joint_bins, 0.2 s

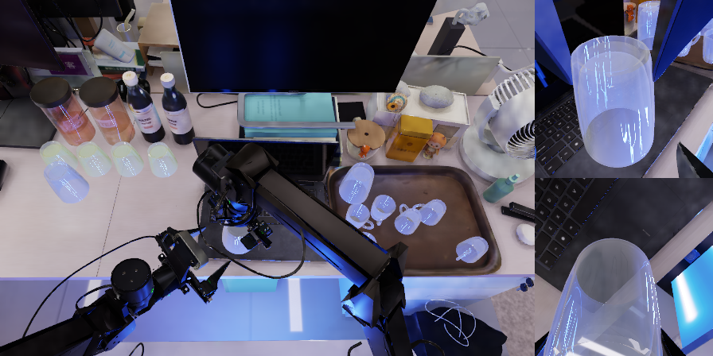R joints 47 120 121 -84 1 97, 287 11 157, 7 6 -100, -76 -64 -9, 61. L joints -41 64 15 35 6 12, 248 63 137, 65 -72 -26, -76 -64 -13, 86. Camera -4 -29 847, 51 -3 -86, -1 -100 2

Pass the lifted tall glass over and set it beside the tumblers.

128 128 128 128 128 128 59 128 128 128 128 128 128 249
